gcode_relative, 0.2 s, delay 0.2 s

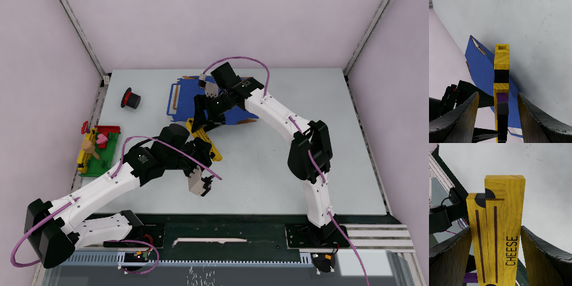R 325 85 182, 0 74 -67, 40 -61 -68, 55. L 228 61 192, 29 -69 -66, -32 58 -75, 45. Camera -163 11 941, 49 3 -87, 0 -100 -3

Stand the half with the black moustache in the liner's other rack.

T1 G91 G1 X0.0 Y0.0 Z0.0 A0.0 B0.0 C0.0 S13.8
T2 G91 G1 X0.2 Y0.1 Z0.6 A-0.2 B0.0 C-0.3 S1.5
